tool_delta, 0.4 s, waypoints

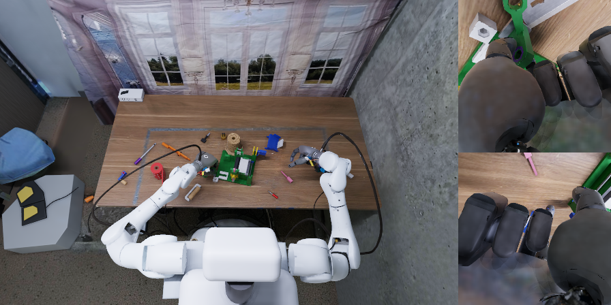R 306 1154 577, -39 90 -21, -38 -37 -85, 32, tips -66 -140 234, -63 -181 234, -26 -135 139, -12 -144 129, 5 -151 122. L -69 1290 602, 0 100 1, 22 -1 98, 10, tips -63 159 215, -64 177 216, -32 147 125, -13 153 117, 9 153 118. Camera 1335, 1 88 48, 100 -1 0

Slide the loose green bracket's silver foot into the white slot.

R500500500500500500499t500500500i500500500 L488497504499500500490t500500500i500500500
